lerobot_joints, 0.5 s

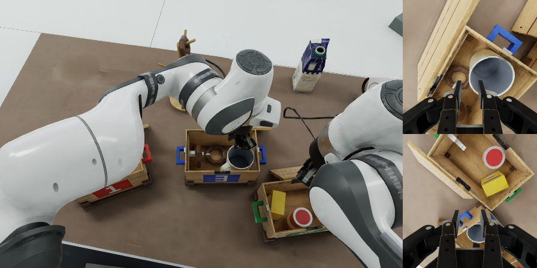R joints 23 -23 3 -131 1 115 147, 415 -199 256, 11 3 -99, -86 51 -8, 34. L joints -39 23 -7 -91 3 113 4, 509 -26 139, 0 1 -100, -74 -68 0, 28. Camera 147 0 880, 44 9 -89, 19 -98 -1
{"right_j1.pos": 22.8, "right_j2.pos": -22.6, "right_j3.pos": 2.8, "right_j4.pos": -130.8, "right_j5.pos": 0.6, "right_j6.pos": 114.6, "right_j7.pos": 147.2, "right_grip.pos": 39, "left_j1.pos": -39.0, "left_j2.pos": 22.7, "left_j3.pos": -6.8, "left_j4.pos": -90.6, "left_j5.pos": 3.2, "left_j6.pos": 113.3, "left_j7.pos": 4.4, "left_grip.pos": 32}

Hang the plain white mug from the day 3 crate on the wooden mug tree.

{"right_j1.pos": 22.8, "right_j2.pos": -22.2, "right_j3.pos": 2.8, "right_j4.pos": -130.4, "right_j5.pos": 0.7, "right_j6.pos": 114.5, "right_j7.pos": 146.6, "right_grip.pos": 39, "left_j1.pos": -39.0, "left_j2.pos": 23.2, "left_j3.pos": -6.8, "left_j4.pos": -91.0, "left_j5.pos": 3.2, "left_j6.pos": 114.1, "left_j7.pos": 4.4, "left_grip.pos": 32}
